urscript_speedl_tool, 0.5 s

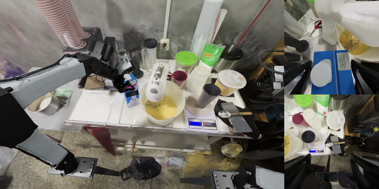R 439 314 259, 4 88 48, 100 0 -9, 98. L -84 442 407, 61 75 26, 38 1 -93, 98. Camera 626, -4 81 59, 100 4 0

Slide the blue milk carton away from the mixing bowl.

speedl(in_tool([0.000, 0.000, 0.000, 0.00, 0.00, 0.00]), a=5) # right
rq_move(0) # right
speedl(in_tool([0.001, 0.000, 0.000, -0.01, 0.00, 0.00]), a=5) # left
rq_move(80) # left
